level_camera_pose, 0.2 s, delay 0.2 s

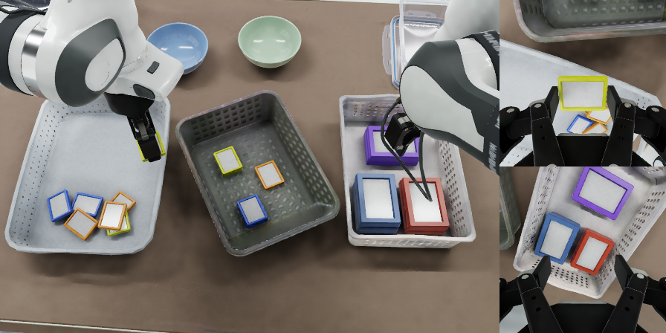R 269 688 423, 0 100 0, 91 0 40, 77. L -178 727 445, 5 99 -10, 34 -11 -93, 57. Camera 858, -1 88 48, 100 1 0
R567672356500600500591500540077 L456682361505599490534489407057

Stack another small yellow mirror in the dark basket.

R567672356501600500591499540077 L472684367503600493537493408042
